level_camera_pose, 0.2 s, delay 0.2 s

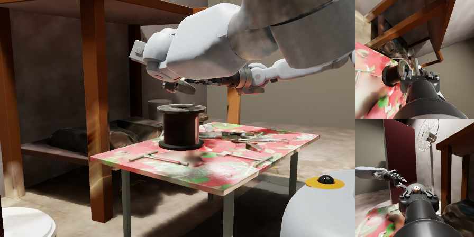R 23 76 1091, -85 1 -53, -53 5 85, 26. L 0 67 1009, 7 22 97, 36 -91 19, 44. Camera 277, 0 18 98, 100 0 0
R506519523415501447447505585026 L500517502507522597536409519044

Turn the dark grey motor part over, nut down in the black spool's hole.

R506519523415501447447506585000 L500518506507523597536409519043
